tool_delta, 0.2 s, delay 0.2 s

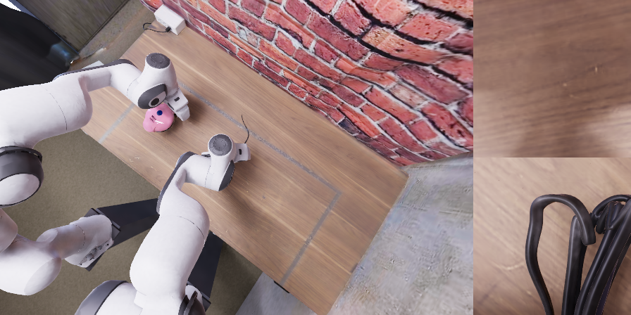R -42 843 116, 2 100 -1, 100 -2 8, 22. L -286 826 340, -15 98 -15, 69 0 -72, 63. Camera 899, 0 99 14, 100 0 0

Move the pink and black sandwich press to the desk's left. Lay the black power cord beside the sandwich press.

R537447492502500519478 L471457494497500483459
